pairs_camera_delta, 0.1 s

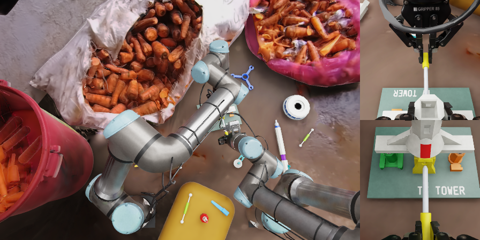R 230 79 1217, -8 -7 99, 97 -22 7, 14. L 199 -58 1189, 15 74 66, -97 23 -4, 35. Camera 1265, 0 -24 -97

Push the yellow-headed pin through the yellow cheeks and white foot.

R: position x=-1 y=-9 z=+2 rotation rx=-0.3 ry=+0.0 rz=-0.3 grip=-13 | L: position x=+0 y=+1 z=+3 rotation rx=+0.0 ry=-0.3 rz=+0.2 grip=-35
